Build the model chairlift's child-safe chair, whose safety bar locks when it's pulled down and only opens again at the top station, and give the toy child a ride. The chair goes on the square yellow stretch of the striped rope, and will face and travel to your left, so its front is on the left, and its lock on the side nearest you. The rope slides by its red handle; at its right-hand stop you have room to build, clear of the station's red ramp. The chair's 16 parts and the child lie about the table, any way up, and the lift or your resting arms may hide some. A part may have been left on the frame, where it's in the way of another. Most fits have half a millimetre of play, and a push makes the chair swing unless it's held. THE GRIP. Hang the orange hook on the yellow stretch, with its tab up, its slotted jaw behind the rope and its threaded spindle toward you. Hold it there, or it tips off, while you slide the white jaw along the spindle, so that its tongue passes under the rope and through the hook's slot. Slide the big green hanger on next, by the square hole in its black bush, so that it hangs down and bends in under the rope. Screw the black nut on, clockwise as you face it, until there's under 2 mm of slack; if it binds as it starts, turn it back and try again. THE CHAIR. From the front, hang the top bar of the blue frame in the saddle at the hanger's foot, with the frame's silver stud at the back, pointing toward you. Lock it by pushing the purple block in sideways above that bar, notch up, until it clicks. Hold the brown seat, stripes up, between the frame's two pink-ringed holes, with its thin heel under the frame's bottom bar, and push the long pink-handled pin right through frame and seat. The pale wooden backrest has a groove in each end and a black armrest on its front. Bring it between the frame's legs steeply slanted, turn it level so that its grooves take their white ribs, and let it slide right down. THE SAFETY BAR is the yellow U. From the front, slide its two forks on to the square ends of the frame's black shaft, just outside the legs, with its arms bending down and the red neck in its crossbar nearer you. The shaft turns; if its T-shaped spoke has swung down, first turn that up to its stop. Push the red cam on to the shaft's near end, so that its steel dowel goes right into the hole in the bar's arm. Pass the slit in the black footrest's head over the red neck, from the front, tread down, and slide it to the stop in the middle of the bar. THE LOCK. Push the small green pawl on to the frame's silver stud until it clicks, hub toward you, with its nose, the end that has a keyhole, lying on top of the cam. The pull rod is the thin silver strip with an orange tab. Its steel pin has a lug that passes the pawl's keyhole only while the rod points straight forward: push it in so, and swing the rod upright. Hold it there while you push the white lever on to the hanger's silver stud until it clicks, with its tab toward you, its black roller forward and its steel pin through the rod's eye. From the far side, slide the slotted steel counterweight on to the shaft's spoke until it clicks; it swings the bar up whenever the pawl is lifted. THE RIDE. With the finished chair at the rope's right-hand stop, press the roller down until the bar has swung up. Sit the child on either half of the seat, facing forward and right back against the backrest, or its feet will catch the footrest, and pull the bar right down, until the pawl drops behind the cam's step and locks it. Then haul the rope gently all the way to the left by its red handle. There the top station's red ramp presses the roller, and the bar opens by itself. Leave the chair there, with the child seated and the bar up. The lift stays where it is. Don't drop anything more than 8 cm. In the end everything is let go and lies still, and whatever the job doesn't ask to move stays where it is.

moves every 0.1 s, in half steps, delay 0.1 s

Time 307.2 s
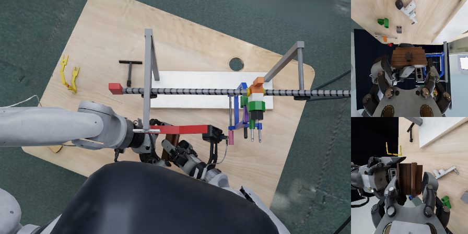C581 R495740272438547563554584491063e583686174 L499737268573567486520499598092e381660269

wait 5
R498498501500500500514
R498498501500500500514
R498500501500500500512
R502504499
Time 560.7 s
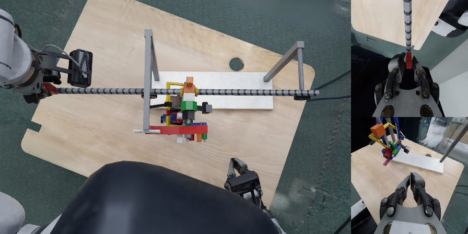C581 R537729261469532590595500532000e608653182 L430681296499600500499500400015e364605255

L484502500e514436482
L479502499
L481502499
L485502500e513462488
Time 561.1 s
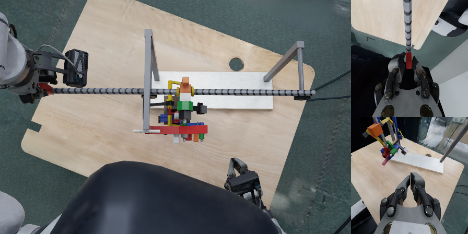C581 R537729261469532590595500532000e608653182 L428681296499600500499500400015e366597252

L487502499e516458490
L485502498
L487502499
L489502499
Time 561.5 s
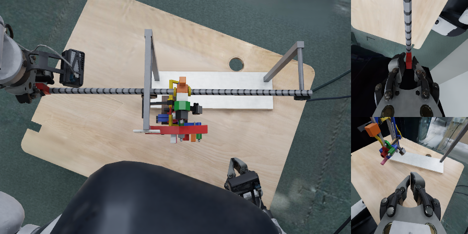C581 R537729261469532590595500532000e608653182 L427681296500600500499500400015e368592250

L491502498e505488497
L491502498e506488498
L489502499
L489502499
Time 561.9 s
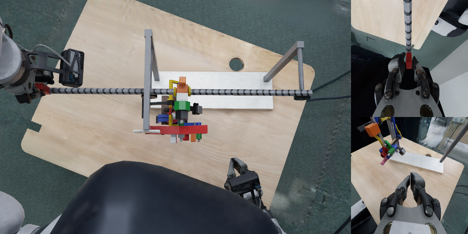C581 R537729261469532590595500532000e608653182 L427681296500600500500500400015e368591250

L491502498
L492502500
L490502501
L491502498
L491502498
L491502498
L492502500
L492502500
L491502498
L494502500
L496502499
R500500500500500500530 L496502499501500504520
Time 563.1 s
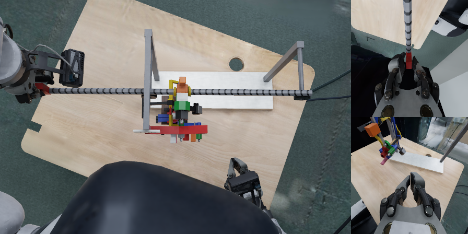C581 R537729261469532590595500532000e608653182 L427681296500600500499500400015e368591250

R500500500500500500530 L496502499501500502520
R500500500500500500523 L498502499499500502517
R500500500500500500506
hold
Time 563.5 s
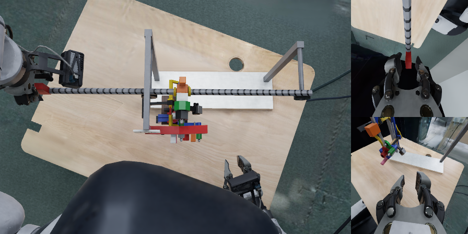C581 R537729261469532590595500532030e608653182 L426682296497600500499500400034e368591250

hold
hold
L502478501
L502458499
L499468504e513466480
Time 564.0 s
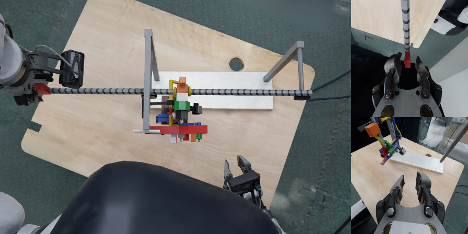C581 R537729261469532590595500532030e608653182 L426678295498600499500499400034e369589250

L500472506e515466479
L497470503
L499468502
L499480502
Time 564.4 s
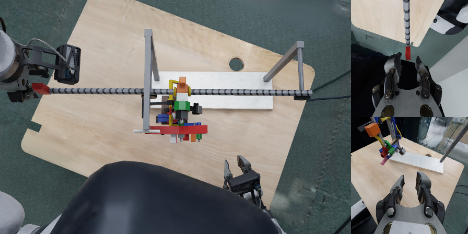C581 R537729261469532590595500532030e608653182 L426673296498600499500499400034e371584247

L499484502
L501482502
L501482502
L501484502
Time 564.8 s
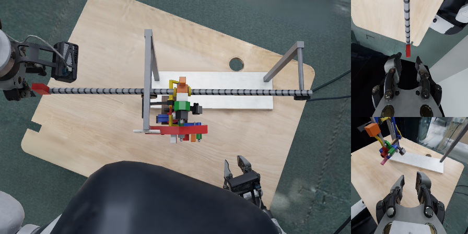C581 R537729261469532590595500532030e608653182 L426670296498600499500499400034e372582245

L499484502e509484487
L499484502e509482487
L499486502
L501492502
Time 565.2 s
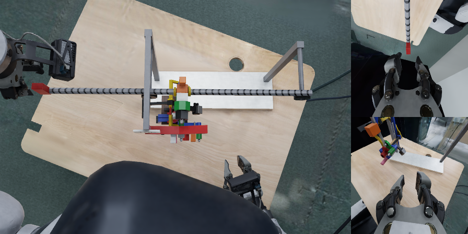C581 R537729261469532590595500532030e608653182 L426667296498600499500499400034e374580244

L501496502
hold
hold
hold
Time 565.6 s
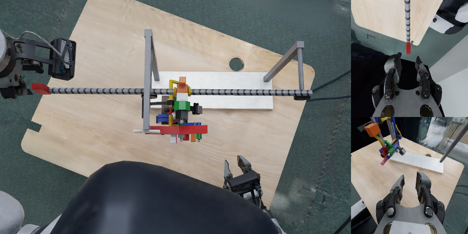C581 R537729261469532590595500532030e608653182 L426667296498600500500500400034e374580243

hold
hold
hold
hold
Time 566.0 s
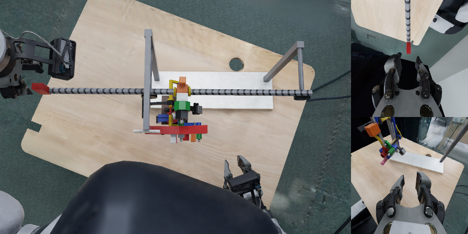C581 R537729261469532590595500532030e608653182 L426667296498600500500500400034e374579243

hold
hold
hold
hold
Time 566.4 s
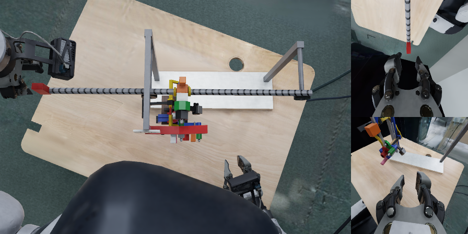C581 R537729261469532590595500532030e608653182 L426667296498600500500500400034e374579243

hold
hold
hold
hold
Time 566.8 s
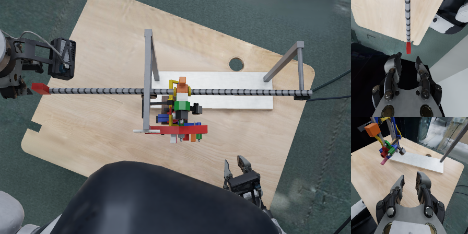C581 R537729261469532590595500532030e608653182 L426667296498600500500500400034e374579243

done
